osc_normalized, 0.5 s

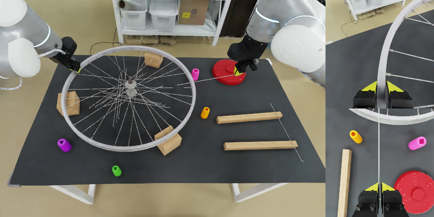R 717 -333 164, 1 4 -100, 98 19 2, 4. L 797 388 84, 32 -13 -94, -39 -92 0, 14. Camera 150 15 722, 56 -4 -83, -1 -100 4

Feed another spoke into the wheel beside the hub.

[0.374, 0.238, -0.021, -0.019, 0.003, 0.344, 1.00, 0.000, 0.000, 0.000, 0.000, 0.000, 0.000, 1.00]
